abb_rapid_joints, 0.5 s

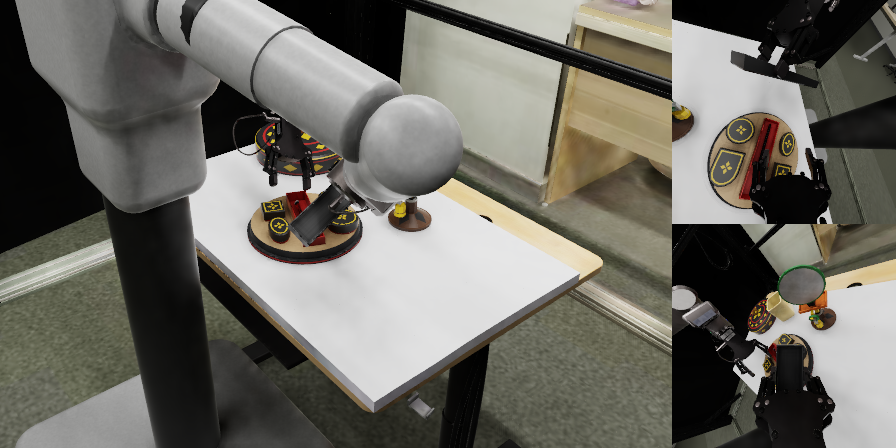R joints 38 81 -90 -125 94 -2 -2, 302 -122 170, 46 69 -56, 33 -72 -62, 48. L joints -47 40 76 -92 -29 32 -64, 279 25 120, -39 -60 -70, -91 13 39, 66. Camera -359 -932 783, 51 66 -55, 79 -61 0
T_ROB_R: MoveAbsJ [38.4,81.1,-90.2,-125.1,94.2,-2.0,-2.0], vmax, fine, tool0;
T_ROB_R: g_MoveTo 48.1;
T_ROB_L: MoveAbsJ [-47.3,40.4,75.9,-91.6,-28.8,32.1,-63.7], vmax, fine, tool0;
T_ROB_L: g_MoveTo 66.3;

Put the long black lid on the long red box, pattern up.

T_ROB_R: MoveAbsJ [34.8,77.2,-90.6,-116.3,100.7,-13.7,20.8], vmax, fine, tool0;
T_ROB_R: g_MoveTo 3.6;
T_ROB_L: MoveAbsJ [-41.3,39.6,71.3,-81.6,-43.1,25.9,-66.7], vmax, fine, tool0;
T_ROB_L: g_MoveTo 66.2;
